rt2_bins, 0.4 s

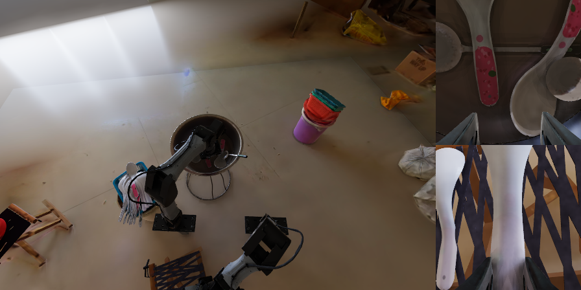R -283 92 373, -26 54 -80, 96 23 -16, 25. L 306 57 552, 22 -3 -98, 31 -95 10, 47. Camera -133 8 1352, 52 2 -85, 3 -100 0

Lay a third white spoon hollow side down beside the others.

0 125 128 122 112 109 147 255 131 127 125 150 128 134 129
